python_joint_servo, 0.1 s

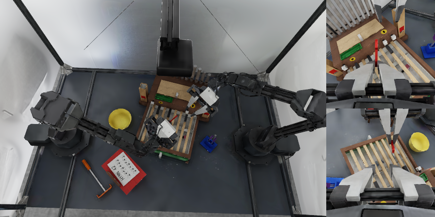R joints -38 -11 32 55 61 -116, 78 -113 226, -45 63 -63, 63 72 27, 29. L joints -16 17 10 73 65 -92, 31 -21 189, 73 -48 -48, -65 -71 -28, 4. Camera -283 6 998, 43 0 -90, 4 -100 2
right.servo_j([-0.657, -0.188, 0.556, 0.960, 1.068, -2.017])
right.gripper.move(0.029)
left.servo_j([-0.287, 0.291, 0.183, 1.273, 1.136, -1.600])
left.gripper.move(0.004)

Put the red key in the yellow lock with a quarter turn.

right.servo_j([-0.643, -0.102, 0.523, 1.117, 1.038, -2.118])
right.gripper.move(0.027)
left.gripper.move(0.000)
